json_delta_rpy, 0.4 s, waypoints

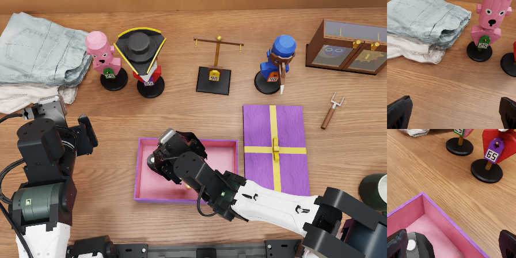R 266 90 115, 68 53 -50, 66 -74 11, 73. L 285 297 238, 78 17 -60, 22 -98 1, 72. Camera 34 33 899, 33 -1 -94, -2 -100 0

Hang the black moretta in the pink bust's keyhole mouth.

{"right": {"position": {"x": -40.8, "y": -18.5, "z": -11.4}, "rotation": {"roll": -5.0, "pitch": 11.7, "yaw": 11.6}, "grip": 0.81}, "left": {"position": {"x": -51.2, "y": 24.7, "z": -36.6}, "rotation": {"roll": 1.1, "pitch": -1.8, "yaw": -1.6}}}
